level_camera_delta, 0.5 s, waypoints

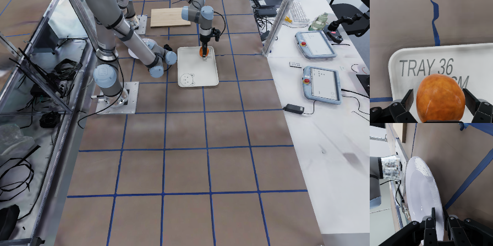R -273 971 1079, -56 51 65, 34 86 -39, 12. L 115 976 1099, -1 100 0, -2 0 -100, 82. Camera 1003, -2 88 47, 100 2 0

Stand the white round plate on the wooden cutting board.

R530410540500516500488 L500436500500500500500
